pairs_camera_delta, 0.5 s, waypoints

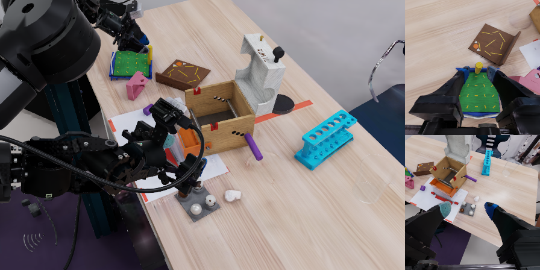R -26 30 731, 53 -6 85, 76 48 -44, 69. L -163 -259 1205, 75 42 51, 6 73 -68, 35. Camera 771, 0 -69 -73

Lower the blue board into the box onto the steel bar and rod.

R: position x=+0 y=+0 z=+0 rotation rx=-0.1 ry=-0.1 rz=+0.0 grip=+1 | L: position x=+5 y=+5 z=+2 rotation rx=-0.1 ry=-0.1 rz=-0.3 grip=-35
